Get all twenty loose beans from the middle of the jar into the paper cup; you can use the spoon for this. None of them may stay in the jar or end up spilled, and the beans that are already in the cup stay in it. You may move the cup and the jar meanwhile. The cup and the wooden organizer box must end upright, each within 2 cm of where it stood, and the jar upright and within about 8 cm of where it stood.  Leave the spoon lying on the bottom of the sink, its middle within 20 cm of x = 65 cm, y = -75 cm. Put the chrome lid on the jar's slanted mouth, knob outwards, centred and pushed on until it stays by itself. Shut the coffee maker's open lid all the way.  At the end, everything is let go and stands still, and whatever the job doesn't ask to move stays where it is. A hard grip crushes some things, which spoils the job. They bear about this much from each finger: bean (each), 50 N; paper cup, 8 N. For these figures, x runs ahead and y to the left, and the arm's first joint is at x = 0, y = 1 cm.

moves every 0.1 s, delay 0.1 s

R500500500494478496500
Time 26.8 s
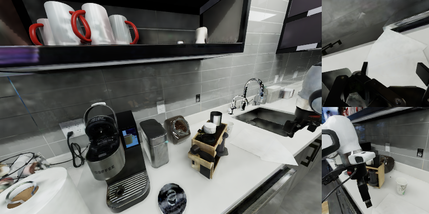C519 R661589358525595518403525499088e640498230

R500500500488456492500
R501500500484438488500
R503499499481429486500
R503498498480426486500
R503496498480425485500
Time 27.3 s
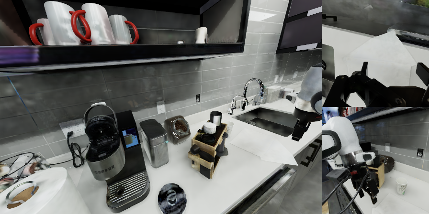C519 R660590358524595519425531441088e645499230

R490487498486441487460
R477479498493456489460
R473476498497471492460
R468472497500477493461
R466471496501479493470
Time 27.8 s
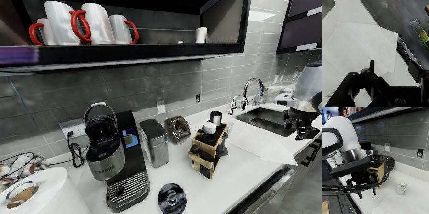C519 R653588359524595521479526406061e652500230

R470473496502482493480
R468472496502481493489
R467471496502481493500
R471474497501483493500
R469473497502482493500
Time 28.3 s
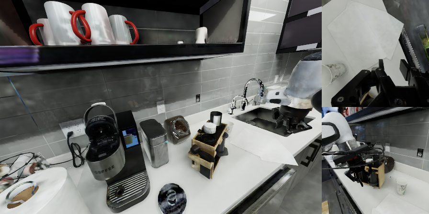C519 R639580359525593529503529404036e656502226

R467472498502481493500
R470474498501483493500
R468472498501482493500
R467472498501482493500
R470474498501483493500
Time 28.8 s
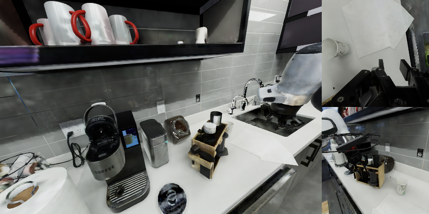C519 R626573359524590536526530408036e658503226

R468473498502483493500
R466473499502482493500
R470475499501483493500
R468476501501482493500
R465476503501481492500
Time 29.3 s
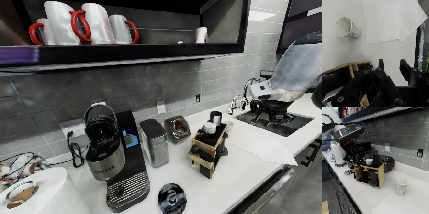C519 R612566359520588544547531417036e661503228

R470479504501484493500
R466480506501483492500
R463480509501481492500
R469483509501484493500
R465483512502482492500
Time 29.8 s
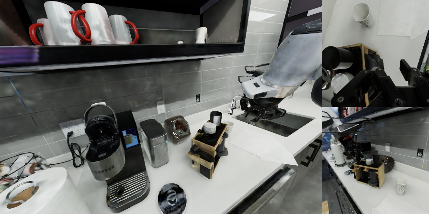C519 R599559359516586549565528430036e661502231

R462484515503481492500
R467486515503483493500
R463487517503482493500
R460488520503480493500
R467489518502483494500
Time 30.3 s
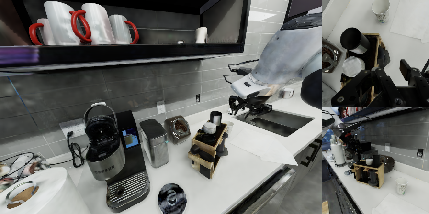C519 R587556361511584554580524446036e660499237

R463492521502482494500
R460493524503480493500
R467494521503483495500
R466498525503482494500
R464500528503480494500
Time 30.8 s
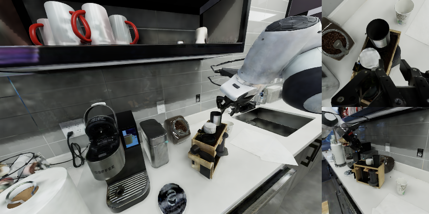C519 R574554365505582557592519465036e655496244

R470499526502483495500
R468503529502482495500
R467506533503481494500
R470506531503483495500
R469510533503483494500
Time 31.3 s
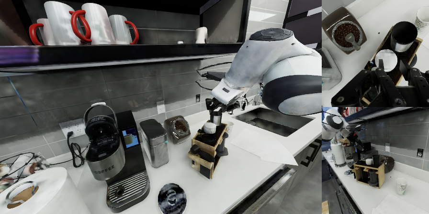C519 R563556373497581559598514486036e650494252

R467512536503482494500
R470510534503483495500
R468512536503482494500
R469512536503482494500
R470511534503483495500
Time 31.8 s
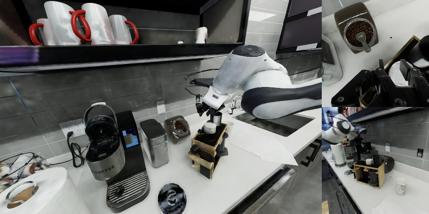C519 R553562382490580559600508506036e642493261

R477507526502487497500
R479506522501489497500
R481504519501490498500
R481503517501491499500
R483503516501492499500
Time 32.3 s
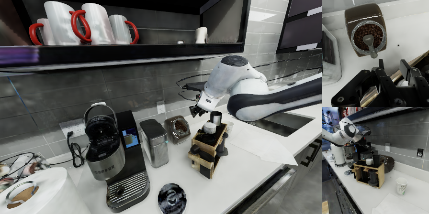C519 R546566390486579560598502521036e635493268

R485503514500493499500
R486502513500493500500
R487502512500494500500
R488501512500494500500
R488502511500494500500
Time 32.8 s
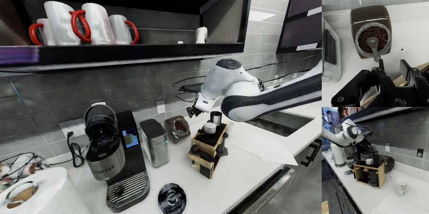C519 R543568393483579559596500528036e632494272

R490501509500496501500
R492500508500497501500
R494499506
R495498505
R495497504
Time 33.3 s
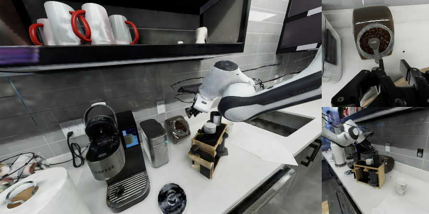C519 R541568395483579558595499530036e630494273

R495497504
R496498503
R497499502
R498500501
hold
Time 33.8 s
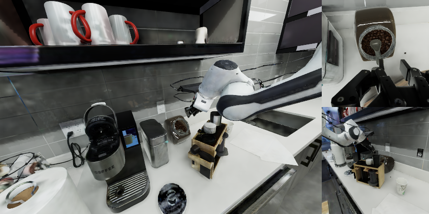C519 R540568396481579558595500532036e630494274

hold
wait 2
R503511510499500501500
R505522520497500501500
R505524521497501501500
R505530527497501501500
